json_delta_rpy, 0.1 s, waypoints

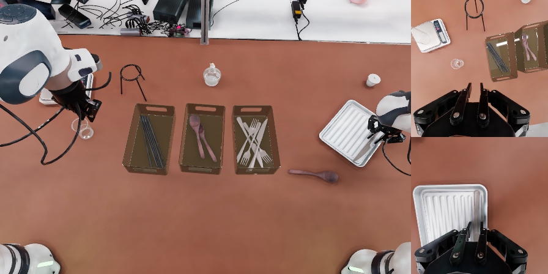R 475 -664 23, 0 0 -100, -69 -72 0, 26. L 403 345 264, 0 0 -100, -24 -97 0, 27. Camera -5 5 961, 45 -1 -89, 1 -100 2

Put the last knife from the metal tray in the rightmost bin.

{"right": {"position": {"x": 3.8, "y": -1.3, "z": -8.2}, "rotation": {"roll": -0.5, "pitch": -1.0, "yaw": 0.1}}, "left": {"position": {"x": 0.1, "y": 0.0, "z": 0.1}, "rotation": {"roll": -0.1, "pitch": -0.4, "yaw": 0.2}}}
